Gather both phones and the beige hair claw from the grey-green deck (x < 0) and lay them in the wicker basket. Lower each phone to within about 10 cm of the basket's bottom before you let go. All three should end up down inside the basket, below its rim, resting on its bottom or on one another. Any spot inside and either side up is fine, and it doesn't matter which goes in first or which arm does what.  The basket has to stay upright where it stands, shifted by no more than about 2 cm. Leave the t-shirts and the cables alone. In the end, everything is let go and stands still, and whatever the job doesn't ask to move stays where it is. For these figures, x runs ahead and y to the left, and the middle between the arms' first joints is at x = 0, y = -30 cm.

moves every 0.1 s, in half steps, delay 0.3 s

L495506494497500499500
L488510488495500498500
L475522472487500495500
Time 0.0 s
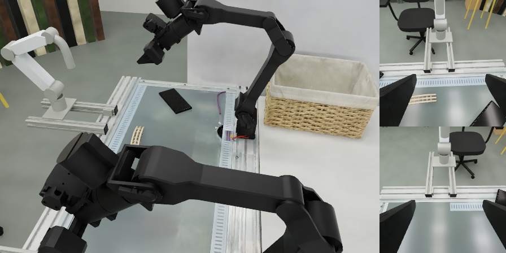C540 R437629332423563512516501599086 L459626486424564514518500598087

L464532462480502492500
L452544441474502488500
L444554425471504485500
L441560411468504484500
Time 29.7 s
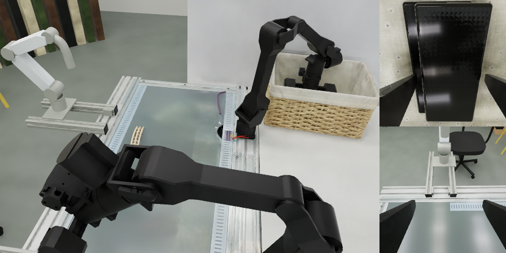C540 R437629332423563512516501599086 L609689504499600498597501477086

L500480500
L500452500
L500432500
L503402501503500496500
L501384502
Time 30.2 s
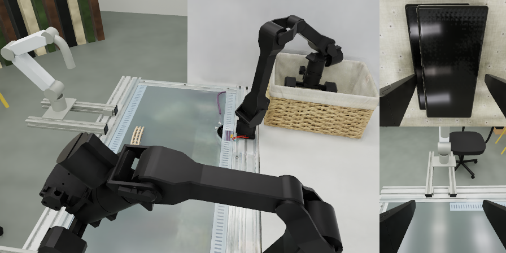C540 R437629332423563512516501599086 L609685504499600498597500477086

L501372502506500488500
L501372502511500481500
L493390503513500480500
L483408506512500483500
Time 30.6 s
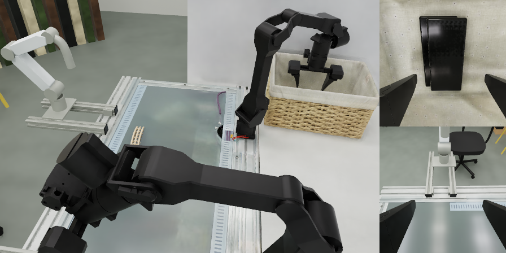C540 R437629332423563512516501599086 L610666504501600499597499477086

L455440513510500488500
L431462518511498490500
L399484525512498497500
L380494527515498499500
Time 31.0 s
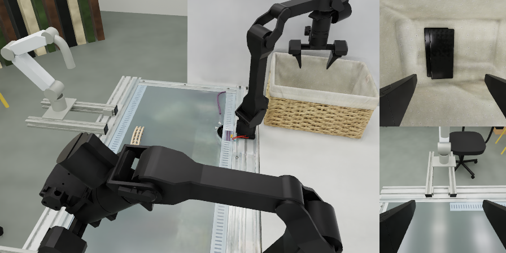C540 R437629332423563512516501599086 L606644505514599507596488477086

L369500528517496503500
L368500531518494505500
L372500529517494512500
L377500526514494515500
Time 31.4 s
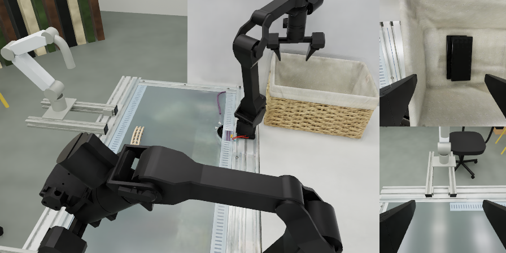C540 R437629332423563512516501599086 L583642510516597517597488478086

L380500518509494518500
L379502516505492520500
L381506502499494521500
L382510490494496521500
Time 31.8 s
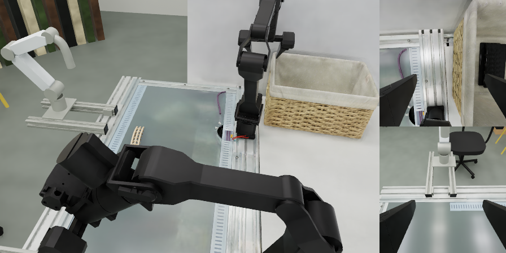C540 R437629332423563512516501599086 L558642515507596527598499482086

L386516475488496517500
L389522463485494514500
L394526451482496509500
L394528442478496504500
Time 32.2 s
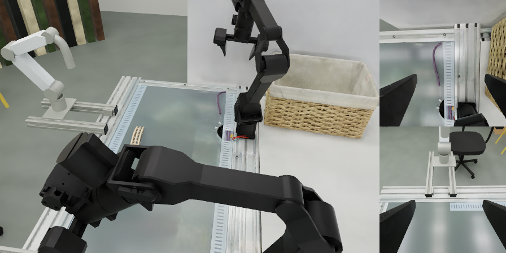C540 R437629332423563512516501599086 L535644514493597524598511485086

L394532438476496496500
L394536433475496490500
L393540430483496488500
L393542430489498492500
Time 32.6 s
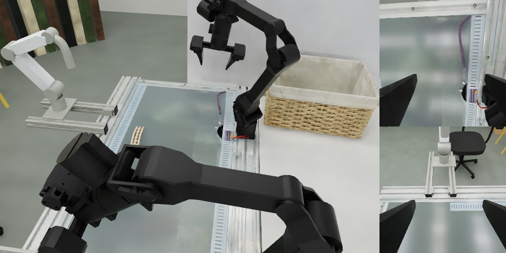C540 R437629332423563512516501599086 L514649503491599510598511486086

L391544431493496495500
L393546434496496497500
L393548434498498496500
L392550432498498496500
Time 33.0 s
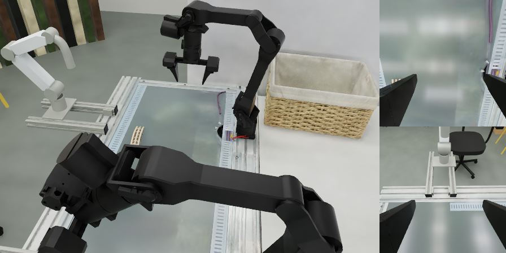C540 R437629332423563512516501599086 L492658490497600501599503488086

L394552433498496496500
L395552435
L404550440498498496500
L415548448498498496500
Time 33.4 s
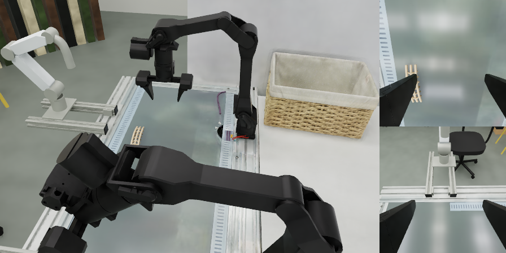C540 R437629332423563512516501599086 L471668476500600500600500490086

L436542460
L452540470
L468528480
L481520489
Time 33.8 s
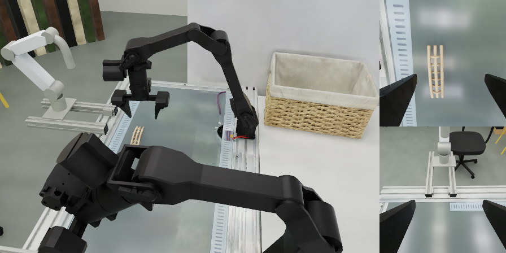C540 R437629332423563512516501599086 L454678466502600500600498492086

L493510495
L496504497
hold
hold
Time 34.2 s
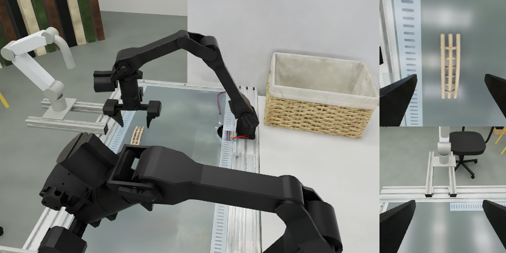C540 R437629332423563512516501599086 L450683463502600500600498492086

hold
hold
L502508499502500499475
L503516496502498499475
L505526493499498498487
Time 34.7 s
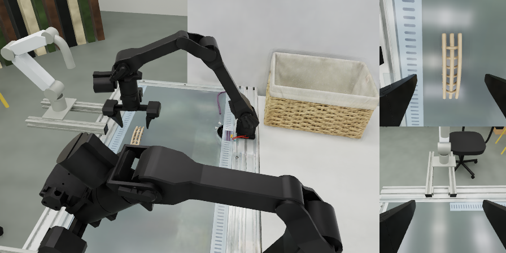C540 R437629332423563512516501599086 L450683463502600500600498492086

L505534491500498500509
L504534494
L503530496
L501522497
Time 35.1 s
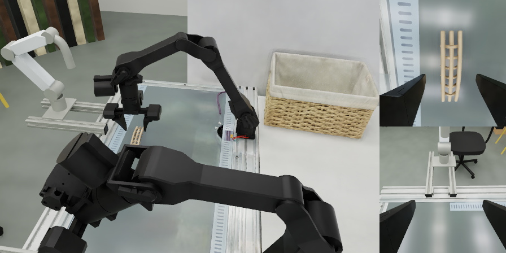C540 R437629332423563512516501599086 L450687462503600500600497493059

L502518499
L500512500
L502510499
L500504500499500498460
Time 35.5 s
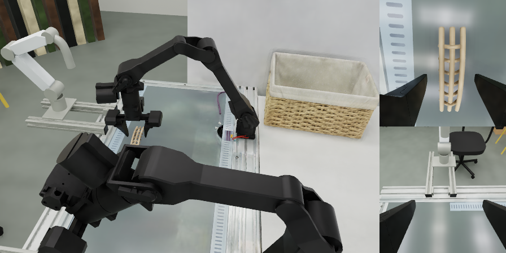C540 R437629332423563512516501599086 L451692461502600500600498493060

L499502498499500498460
L500500500500500500460
L500500500500500500472
L500500500500500500474
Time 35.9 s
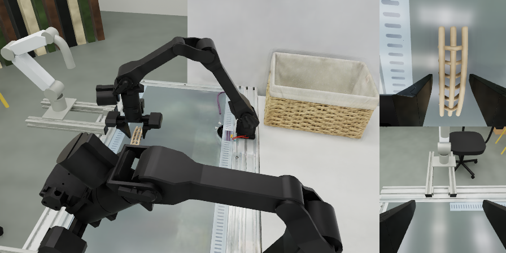C540 R437629332423563512516501599086 L451693462503600500600497493029

L499500498500500500474
L502500499500500500474
hold
hold
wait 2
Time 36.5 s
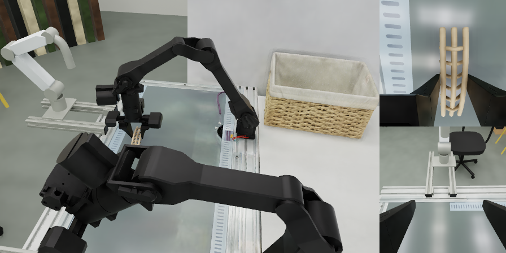C540 R437629332423563512516501599086 L451693462503600500600497493028

L500492500
L500482500
L504462503
L508446507
L527432520499500503490
L547426533
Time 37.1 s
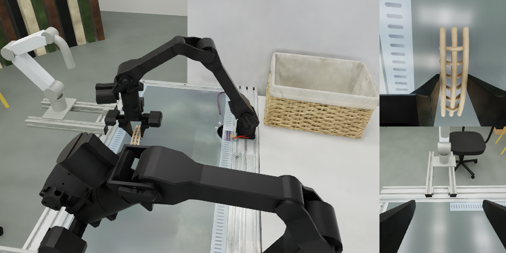C540 R437629332423563512516501599086 L451690462503600500600497493027

L573430549500500504490
L590434558501500506490
L600440565
L599440563503500505490
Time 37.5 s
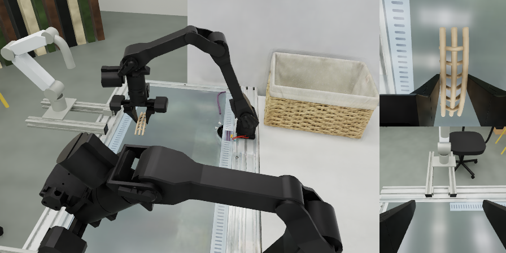C540 R437629332423563512516501599086 L460676468501600500600499493027

L602442564503500505490
L603444566503500505490
L602446568504500505490
L603448566504498505490
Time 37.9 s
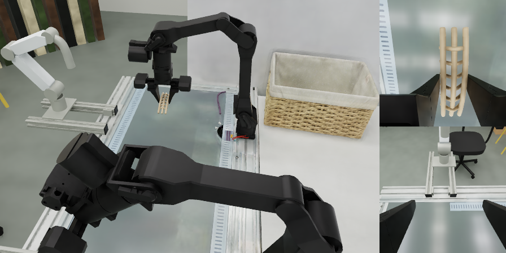C540 R437629332423563512516501599086 L480664480497600500600503492027

L603448566511500508490
L605450569515500513490
L602454568522500514490
L604458568528500511490
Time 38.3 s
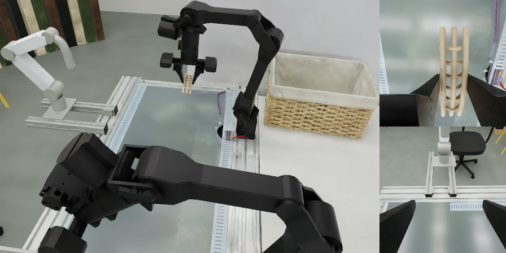C540 R437629332423563512516501599086 L500653494493600504599507493027

L602462564528502502490
L602466559526502494490
L606472549523502487490
L610474540521504483490
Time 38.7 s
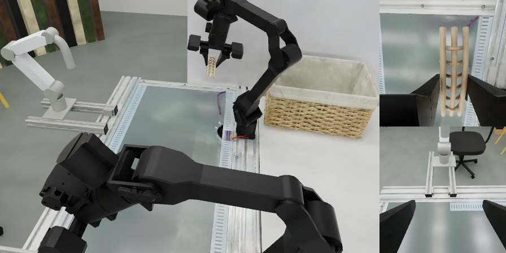C540 R437629332423563512516501599086 L521644508486597520599515494027

L614478525516502479490
L617484512510502475490
L616492497503504474490
L615496484496504473490
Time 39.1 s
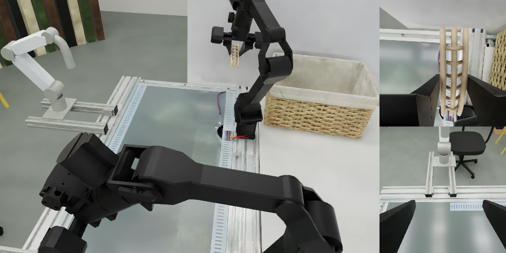C540 R437629332423563512516501599086 L543639516497594533600506493027

L617498476490504476490
L620498473485504478490
L625500468481504485490
L624498467479502488490
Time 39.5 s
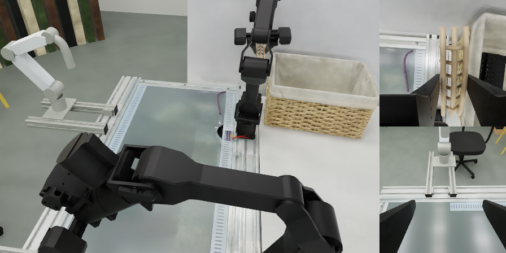C540 R437629332423563512516501599086 L566638514514594532599489490027

L616500468481502494490
L601502471483502497490
L582516476487502504490
L567530478486500509490
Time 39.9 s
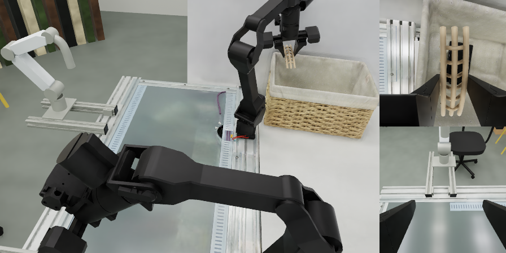C540 R437629332423563512516501599086 L590638507521596518598480491027

L542560486484498517490
L523584493484500521490
L505606497484500526490
L501616497485500525490
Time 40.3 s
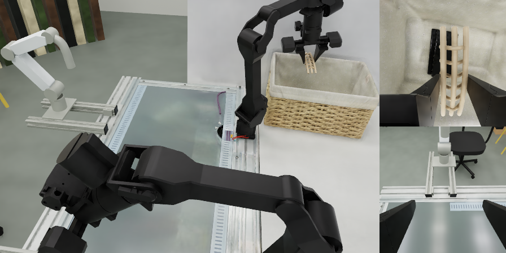C540 R437629332423563512516501599086 L604644503516598508599485492027

L497612499490500516490
L500602500495500507490
L502584499
L500574500
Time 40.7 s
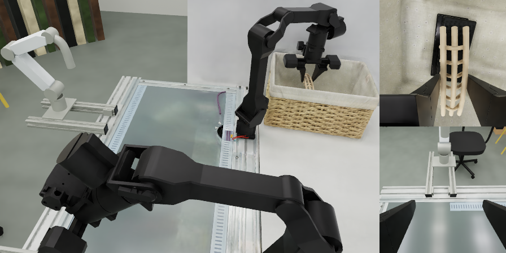C540 R437629332423563512516501599086 L604666503500600499600500493027

L500558500
L500548500
L500530500
L500518500
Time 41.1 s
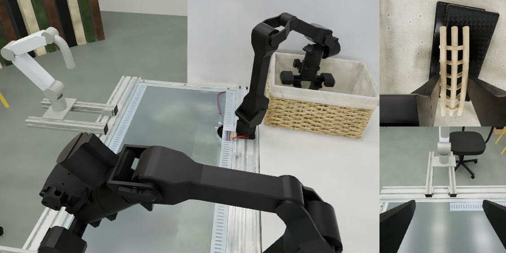C540 R437629332423563512516501599086 L604682503499600498600501493027

L500508500
hold
hold
hold
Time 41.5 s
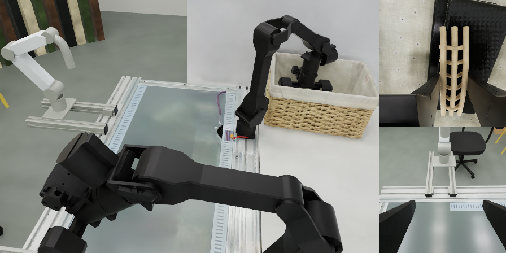C540 R437629332423563512516501599086 L604686503499600498600501493027

L500500500500500500534
L502500499500500500534
L500500500500500500531
L500500500500500500510
hold
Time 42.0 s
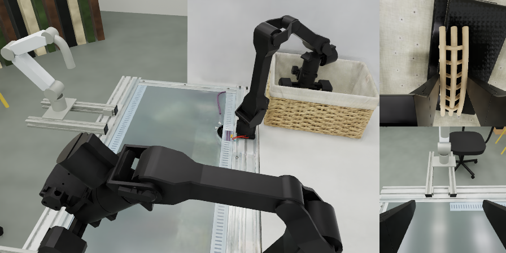C540 R437629332423563512516501599086 L604686503499600498600501493051

hold
hold
hold
L500492500
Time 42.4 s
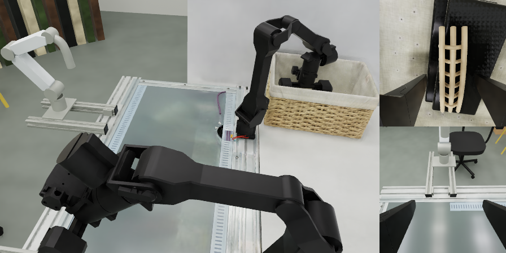C540 R437629332423563512516501599086 L604686503499600498600501493061

L500482500
L501456502
L500438500
L500412500502500499526
L499396498502500499526
L502382499506500490514
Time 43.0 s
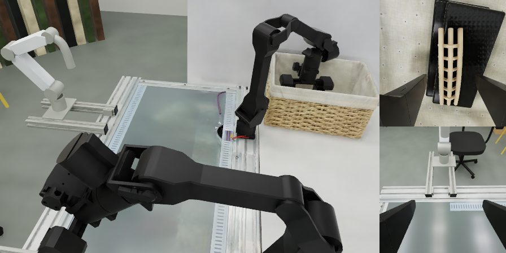C540 R437629332423563512516501599086 L604679503499600498600501493061

L500380500509500482500
L501398502510500480500
L503416501509500482500
L500446500508500489500
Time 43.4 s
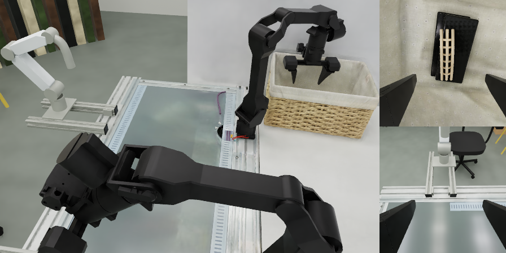C540 R437629332423563512516501599086 L605656503505600502600495493086

L500464500505500493500
L499486498
L500494500
hold
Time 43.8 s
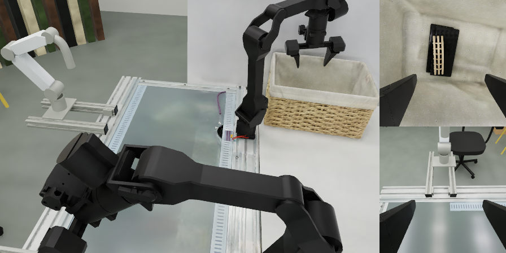C540 R437629332423563512516501599086 L605644503514599507599486492086

hold
hold
hold
hold
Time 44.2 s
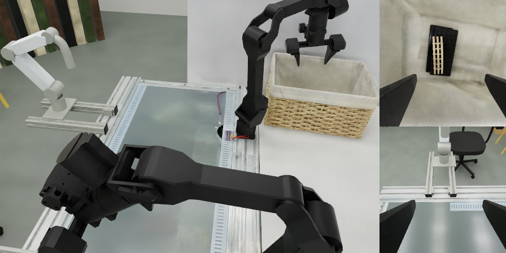C540 R437629332423563512516501599086 L605643503515599507599486492086

hold
hold
hold
hold
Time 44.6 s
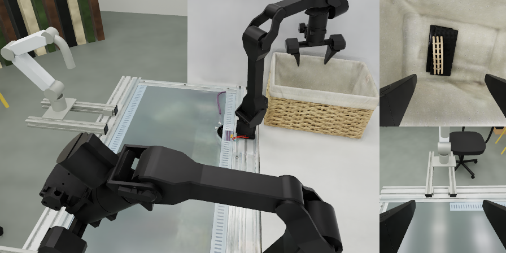C540 R437629332423563512516501599086 L605643503515599507599486492086

hold
hold
hold
hold
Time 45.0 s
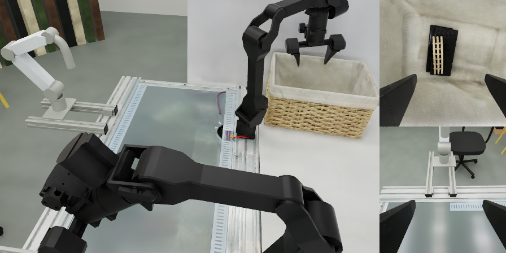C540 R437629332423563512516501599086 L605643503515599507599486492086

hold
hold
hold
hold
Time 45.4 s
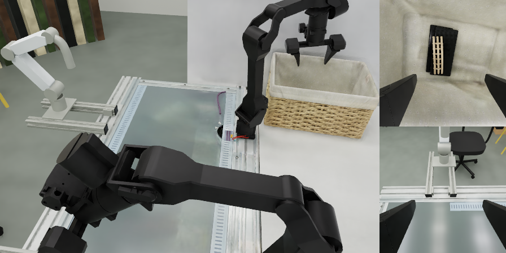C540 R437629332423563512516501599086 L605643503515599507599486492086

done
